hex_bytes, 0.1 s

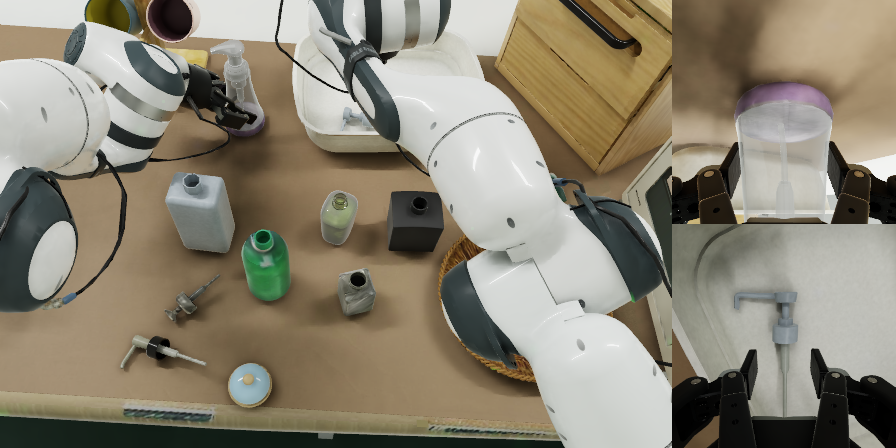R 92 740 732, 0 99 11, 26 -10 96, 48. L -146 808 744, 59 73 35, -51 0 86, 67. Camera 851, 3 86 52, 100 -4 0

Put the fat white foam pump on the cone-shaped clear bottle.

7FE7F37FF8147F67F774E7E081081E7E38007DFA9E
